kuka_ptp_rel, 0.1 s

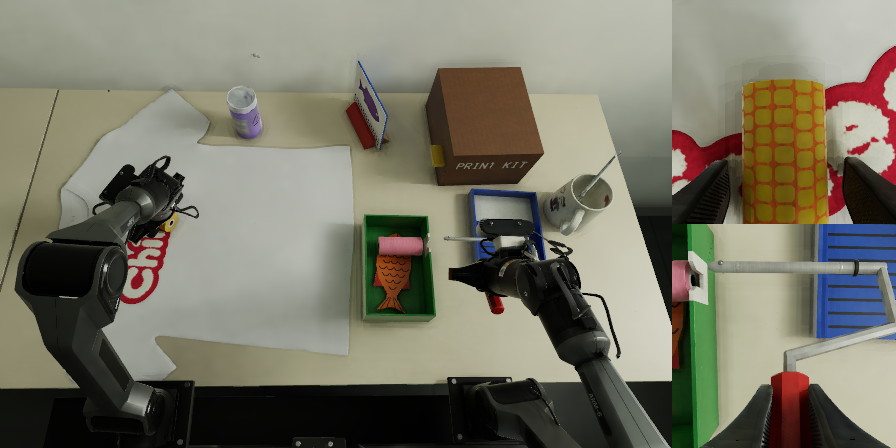R joints 7 58 -38 -5 52 11, 214 -295 140, 33 -2 -94, -6 -100 1, 20. L joints -4 114 -65 34 40 -92, 386 354 27, 19 37 -91, 89 -46 -1, 63. Camera 2 -1 874, 39 -3 -92, -2 -100 3

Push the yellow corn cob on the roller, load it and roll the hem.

R: GRIP(4.1)
L: PTP_REL {A1 0.00, A2 0.04, A3 0.01, A4 0.06, A5 -0.03, A6 -0.05}
L: GRIP(60.0)
